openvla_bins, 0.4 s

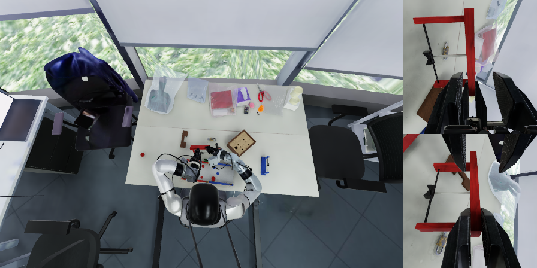R 32 86 1010, -78 -28 56, -20 -74 -64, 10. L -16 103 993, 19 -67 71, -16 -74 -65, 33. Camera 1122, 1 -32 -95

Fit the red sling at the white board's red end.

128 128 128 129 127 128 0 128 128 128 129 129 128 100
